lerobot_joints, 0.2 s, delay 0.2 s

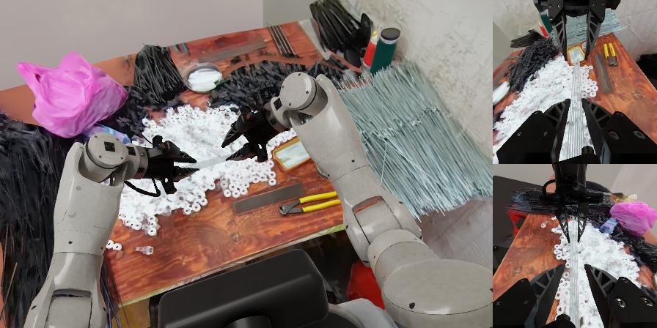R joints -51 -72 77 -71 -22 6 88, 522 -87 154, 14 72 -68, 98 0 20, 38. L joints 48 -72 -60 -68 15 11 -74, 529 14 128, 15 -71 -69, -98 0 -21, 20. Camera 0 4 882, 54 -13 -83, -30 -95 -4
{"right_j1.pos": -51.1, "right_j2.pos": -71.8, "right_j3.pos": 77.1, "right_j4.pos": -70.6, "right_j5.pos": -22.3, "right_j6.pos": 5.6, "right_j7.pos": 87.6, "right_grip.pos": 46, "left_j1.pos": 48.3, "left_j2.pos": -71.7, "left_j3.pos": -60.5, "left_j4.pos": -68.3, "left_j5.pos": 14.9, "left_j6.pos": 11.2, "left_j7.pos": -74.3, "left_grip.pos": 25}

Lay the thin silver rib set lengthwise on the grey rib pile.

{"right_j1.pos": -51.4, "right_j2.pos": -73.1, "right_j3.pos": 75.9, "right_j4.pos": -70.4, "right_j5.pos": -23.2, "right_j6.pos": 5.7, "right_j7.pos": 85.7, "right_grip.pos": 47, "left_j1.pos": 48.3, "left_j2.pos": -71.7, "left_j3.pos": -60.5, "left_j4.pos": -68.3, "left_j5.pos": 14.9, "left_j6.pos": 11.2, "left_j7.pos": -74.3, "left_grip.pos": 9}
